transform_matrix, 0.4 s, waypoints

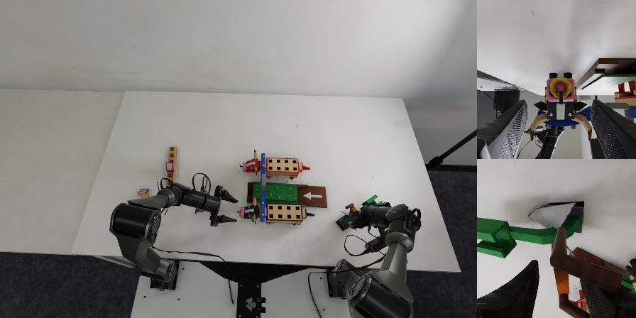R 200 -359 118, 35 10 -93, -49 87 -9, 41. L 210 73 75, -4 -83 -55, 100 -5 0, 64. Camera -81 34 996, 48 3 -88, 4 -100 -1
right matrix: -0.800 -0.490 0.348 0.200 -0.487 0.867 0.101 -0.359 -0.351 -0.088 -0.932 0.118; gripper: 0.041
left matrix: 0.026 0.999 -0.041 0.210 0.554 -0.049 -0.831 0.073 -0.832 -0.001 -0.554 0.075; gripper: 0.064

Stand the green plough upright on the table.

right matrix: -0.785 -0.489 0.380 0.183 -0.502 0.862 0.074 -0.358 -0.363 -0.133 -0.922 0.156; gripper: 0.070
left matrix: 0.024 0.999 -0.040 0.210 0.554 -0.047 -0.831 0.073 -0.832 -0.002 -0.555 0.075
